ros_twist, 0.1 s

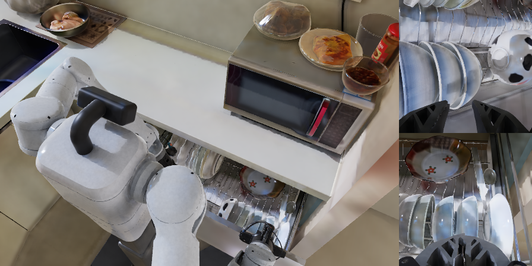R 171 -411 -71, 66 0 -75, 1 -100 0, 0. L 236 -31 -142, 0 -56 -83, 1 -83 56, 21. Camera -205 -362 951, 52 28 -81, 47 -88 0

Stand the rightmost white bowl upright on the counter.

right_twist: {linear: {x: -0.016, y: 0.000, z: 0.009}, angular: {x: 0.00, y: 0.00, z: 0.00}}
right_gripper: {position: 0.000}
left_twist: {linear: {x: -0.008, y: -0.040, z: -0.050}, angular: {x: 0.00, y: 0.00, z: 0.00}}
left_gripper: {position: 0.016}
